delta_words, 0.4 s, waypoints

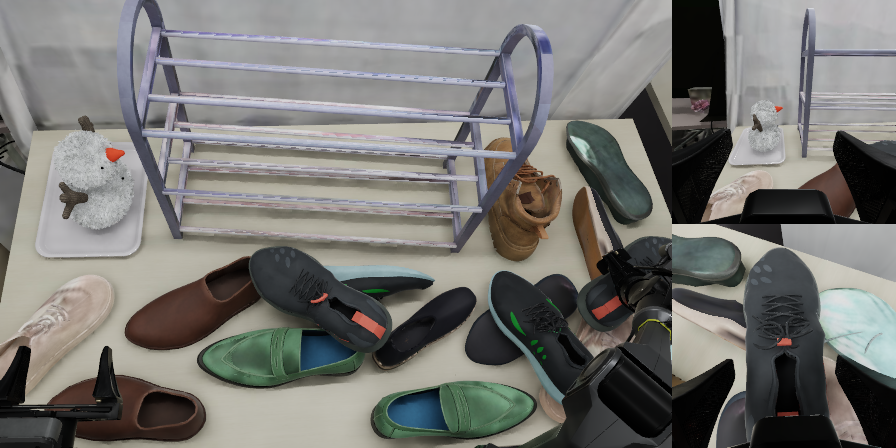R 629 933 348, 41 82 40, 56 12 -82, 99. L -299 789 170, -2 -2 100, 100 2 2, 100. Camera 1046, 8 90 44, 100 -9 0

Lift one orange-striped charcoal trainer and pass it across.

R right 1 down 19 away 3 tipnear 1 close 40 L right 0
